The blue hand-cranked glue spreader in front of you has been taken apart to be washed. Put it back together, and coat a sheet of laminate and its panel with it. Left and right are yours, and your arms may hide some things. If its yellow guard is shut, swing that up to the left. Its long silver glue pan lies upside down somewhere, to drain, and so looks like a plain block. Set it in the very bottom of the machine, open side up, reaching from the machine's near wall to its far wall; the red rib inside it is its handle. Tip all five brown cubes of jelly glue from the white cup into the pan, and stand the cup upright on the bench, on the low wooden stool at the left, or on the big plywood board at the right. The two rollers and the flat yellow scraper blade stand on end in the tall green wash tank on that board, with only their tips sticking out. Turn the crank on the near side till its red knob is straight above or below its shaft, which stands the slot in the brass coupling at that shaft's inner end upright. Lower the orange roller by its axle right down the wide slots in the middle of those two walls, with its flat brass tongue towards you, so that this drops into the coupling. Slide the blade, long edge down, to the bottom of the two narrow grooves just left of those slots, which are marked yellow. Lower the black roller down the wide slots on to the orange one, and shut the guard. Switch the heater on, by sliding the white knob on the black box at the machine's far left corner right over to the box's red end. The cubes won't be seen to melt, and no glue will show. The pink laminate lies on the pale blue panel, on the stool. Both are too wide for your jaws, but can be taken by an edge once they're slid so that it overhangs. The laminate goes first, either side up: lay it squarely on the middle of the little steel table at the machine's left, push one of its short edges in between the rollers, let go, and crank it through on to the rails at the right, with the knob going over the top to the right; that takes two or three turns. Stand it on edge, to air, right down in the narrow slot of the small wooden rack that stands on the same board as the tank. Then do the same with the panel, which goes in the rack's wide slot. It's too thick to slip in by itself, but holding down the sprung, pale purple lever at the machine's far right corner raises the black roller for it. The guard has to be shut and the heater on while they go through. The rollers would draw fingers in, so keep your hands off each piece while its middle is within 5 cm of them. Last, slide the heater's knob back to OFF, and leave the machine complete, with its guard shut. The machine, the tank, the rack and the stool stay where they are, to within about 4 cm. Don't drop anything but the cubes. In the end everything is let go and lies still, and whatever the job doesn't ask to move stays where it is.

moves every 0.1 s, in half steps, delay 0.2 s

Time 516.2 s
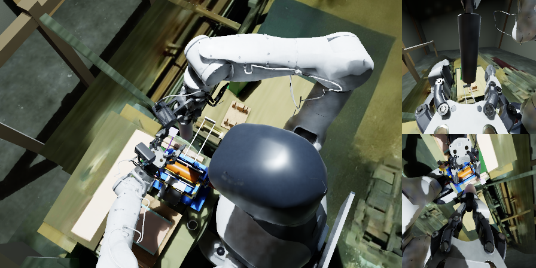C572 R488699329472594481443500582015e584637340 L483724325566477572574500432073e449689219

L535490530
L529492526
L516494516500502500460
L508498506500502500460
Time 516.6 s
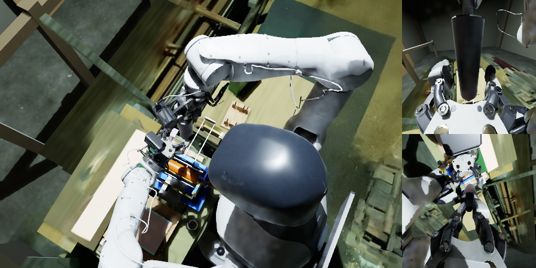C572 R488698329472594481443500582015e584637340 L490721332566478572574501433073e451686225

L501500502500500500460
L502502499500500500460
L502502499500500500460
L503502500498500501460
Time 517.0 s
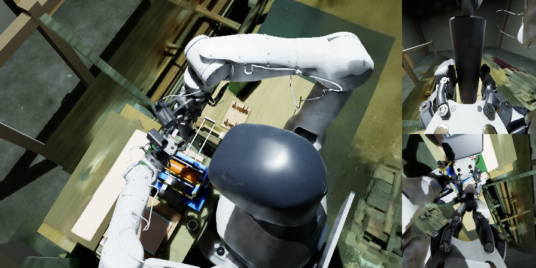C572 R488698329472594481443500582015e584637340 L491721333566477571573501432052e451686226

L503502500
L502500499
L500502500
hold
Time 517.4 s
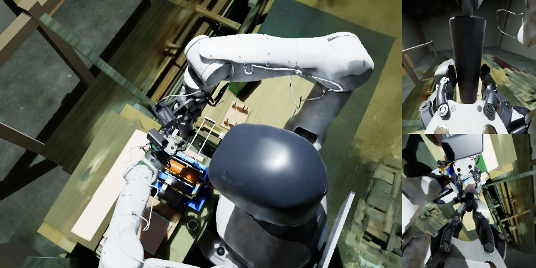C572 R488698329472594481443500582015e584637340 L491721333566478571573501432052e451685226

hold
R500500500500500500519
R500500500500500500519
R501502502500500500516
R501504502 L500496500
R501504502 L500496500
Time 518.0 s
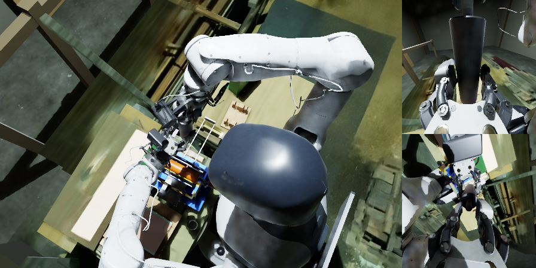C572 R488698329472594481443500582032e584637340 L491721333567479572573501432052e451685226

R501504502 L500496500
R503504500 L500496500
R508482509
R512460518
R518466550498510504500 L496516493
R525488578497518505500 L493534485
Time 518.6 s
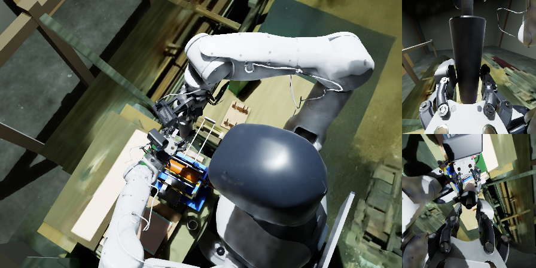C572 R489695331473594481443500582033e586638341 L491721333567479571573501432052e451686226

R526526595496524508500 L493558472492512522490
R521552594499526511500 L495570463483524545490e511460514
R497580562510512518500 L492570465481528559490e519444520
R470592530520498525500 L494568464482530564490
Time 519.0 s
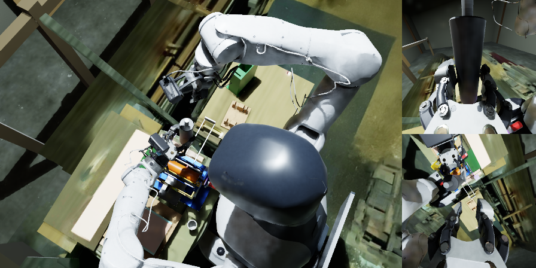C572 R493697348463592485456497590033e592641345 L491731327575493565566507425052e452684227

R465600508523484528505 L491570464484530562490
R465600505523478528505e508538553 L489570465484532562490
R473596502519472523500e503548567 L488574466484534562490
R479588497516466523500 L486572467487536563490
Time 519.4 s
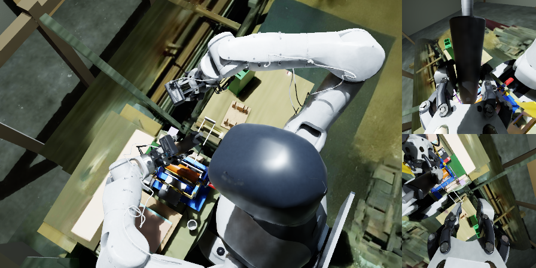C572 R484715354444583497453471584037e596646352 L490746319582535545540521411052e457674232

R486580499513464523500 L483574470488538561490
R493578498512462518500 L482572471490538560490
R502572499511462517500 L478574474489540559490
R507568496511462517500 L479574471489542559490
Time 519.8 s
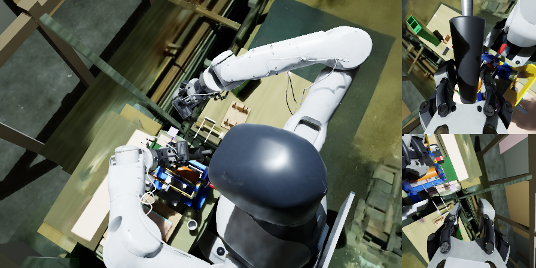C572 R480730355432573491440452564037e598657364 L488761312567572519503523403052e465668241

R518564490511458517505 L477574475490544557490e542494548
R525562487510454515505e525576539 L478572477488546554490e539502548
R535560486511452514505e529576533 L486566486490538542490
R542558489511452514500 L492562491493530532490
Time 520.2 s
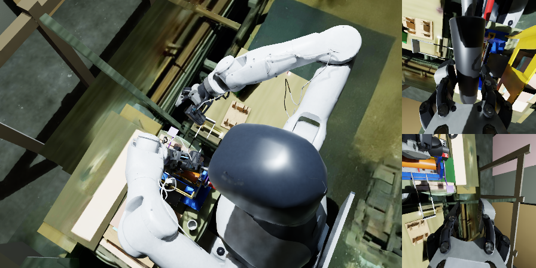C572 R483742353428565475431438536041e601669372 L483776306535594495466508406052e473665250

R557556487513446513500 L493554495496516517490
R566552489513442513500 L495548497499504506490e477538503
R580548494514436514500 L492528499e470530491
R590546496514432514500 L498510501
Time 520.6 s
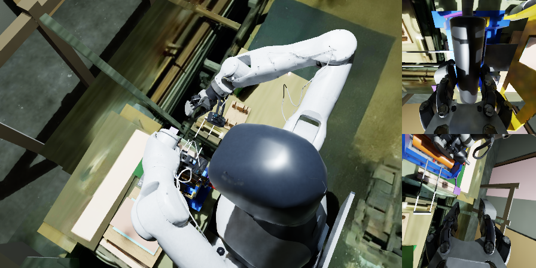C572 R494753350436561453431428500043e605679375 L483786305520597488453499412052e477669256

R599542501513432513500e505518503
R606540503513430513500e504520505 L493502501
R592532505510440512500 L493502501
R579528505508448509500 L496502501e488508495
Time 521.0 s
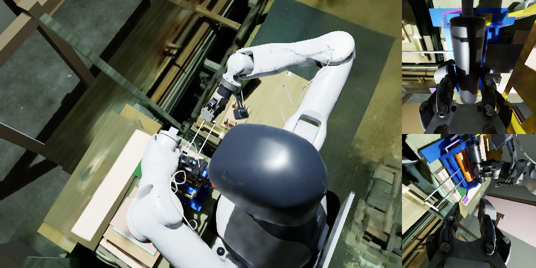C572 R514761349461562432451423459043e606682376 L483787305521597489454500411052e473671255

R559520503505462506500 L496502501e486510493
R538514502504476505500
R518508500503488503500
R507504499 L496500501
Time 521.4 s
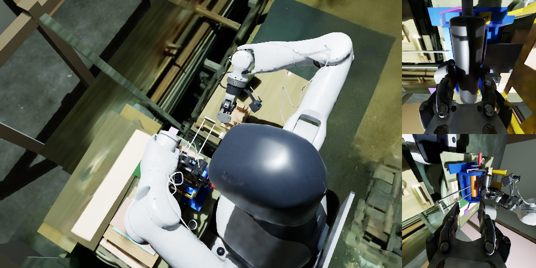C572 R527765350478563426469423444043e607684377 L483787305521597489454500411052e472672254

L496500501
hold
hold
hold
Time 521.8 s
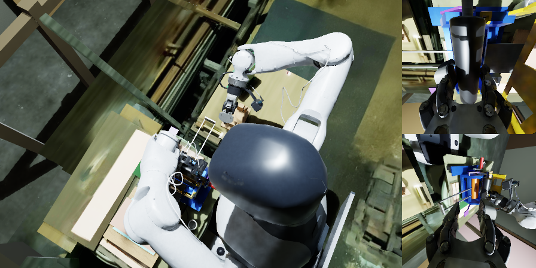C572 R528765350479564426470423443043e607684377 L483787305521597489454500411052e472673254

L496508501
L496514501
L497522500
L499526498
L499530498
L500532500
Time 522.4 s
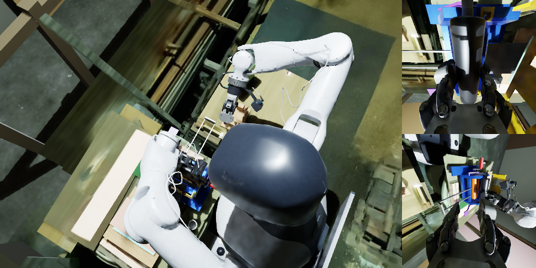C572 R528765350479564426470423443043e607684377 L482791305521597489454500411052e472675255

L500532500
L500532500e487530500
L500520500e487522497
L500506500
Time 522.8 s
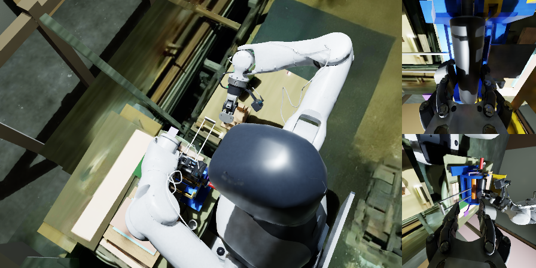C572 R528765350479563426470423443043e607684377 L482797305520597489454499411052e471679256

hold
hold
hold
L500500500500500500514
L500500500500500500512
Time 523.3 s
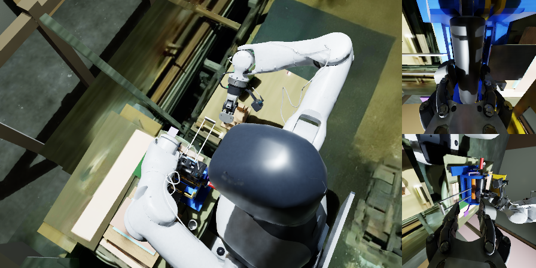C572 R528765350479563426470423443043e607684377 L482798305520597489454500411052e470681256

L500500500500500500510
hold
hold
hold
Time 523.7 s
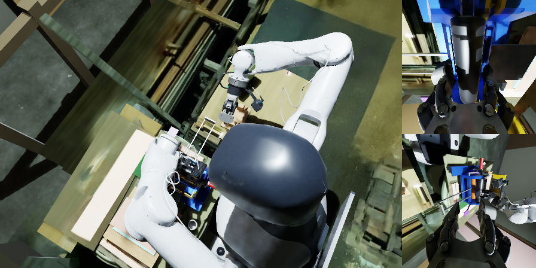C572 R528765350479563426470423443043e607684377 L482797305520597489454500411062e470679255

hold
L502480499
L502456499
L501424502502496496500
L501406502502490490500
L501394502508474472493
L503392500513458459493
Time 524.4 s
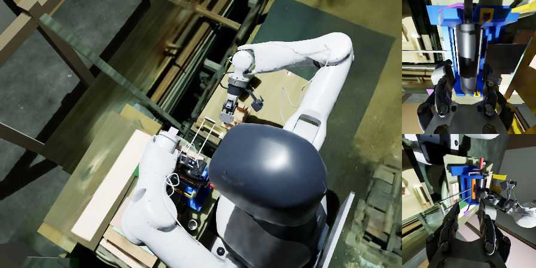C572 R528765350479563426470423443043e607684377 L482784305524597490457501410063e468673250

L490404488513452453489
L487414475512452451493e462480407
L478432461509450451490e467488403
L468446451506448454493
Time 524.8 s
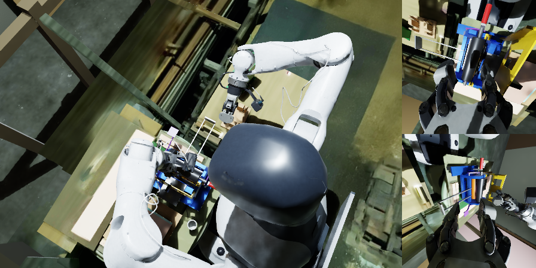C572 R528765350479563426470423443043e607684377 L482764303554583511491519402051e461667233

L464470444507446455490
L465486438508446457493
L465506435508446457493
L464516437510444458500
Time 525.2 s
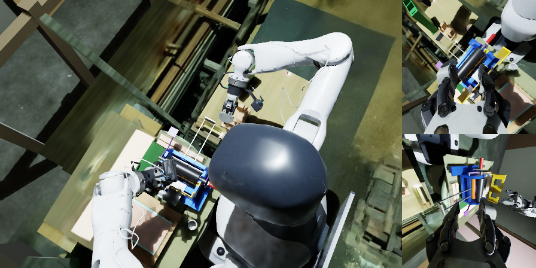C572 R528765350479563426470423443043e607684377 L475756293569561539534521408040e455669211

L468528439510442458500
L472538440509442461500
L482546450506450466500
L490548459504456471500
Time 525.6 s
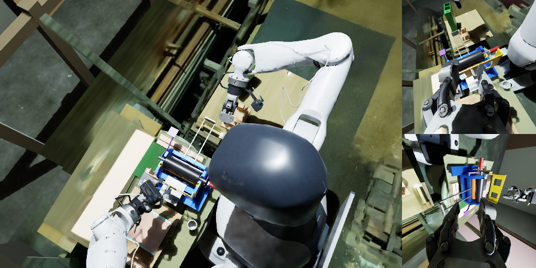C572 R528765350479564426470423443043e607684377 L467760282560538570572512432037e453678190

L496538473502468477500
L498530478500476484500
L500514490499488493500
L503508495
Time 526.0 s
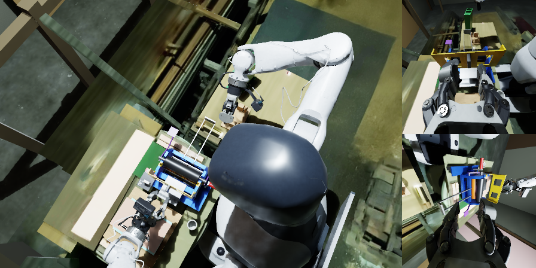C572 R528765350479564426470423443043e607684377 L465767276546527585588501452037e454685180

hold
hold
L506506511
L511510520
L516512526
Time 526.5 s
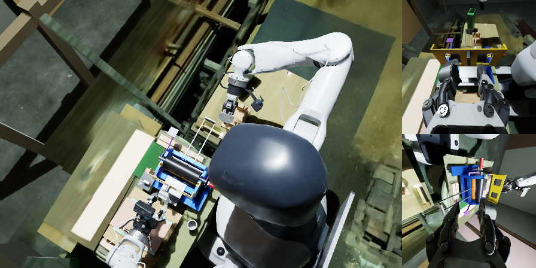C572 R528765350479564426470423443043e607684377 L465768276545527585589500454037e454687180

L517514527
L516514526
L515512524
L509506514500500500470
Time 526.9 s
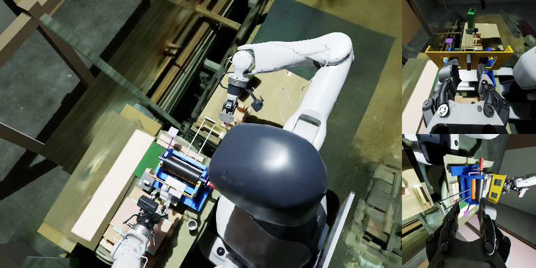C572 R528765350479564426470423443043e607684377 L468771281545527585588500453037e453688184

L502502506500500500470
L498500501500500500481
hold
hold
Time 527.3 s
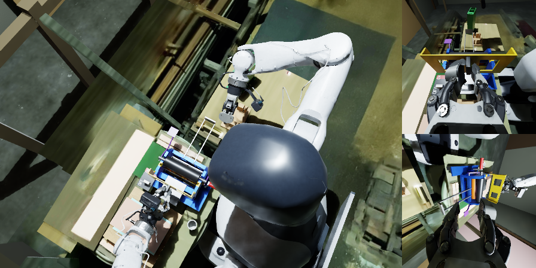C572 R528765350479564426470423443043e607684377 L469771283545527585588500453011e452689186

hold
L506496513491500505490
L512490524482500510490
L520488538468500518490
L525490547461500522490
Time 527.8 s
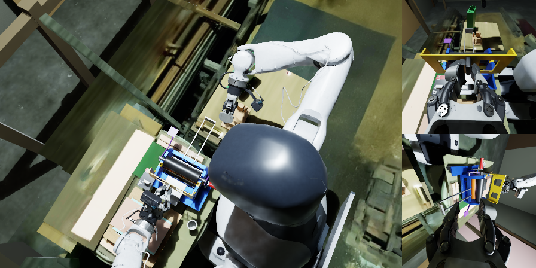C572 R528765350479564426470423443043e607684377 L470770285544533583588499453011e452685188

L526496551458502524490
L526502551458502524490
L526512551458502524490
L526520551461502525490
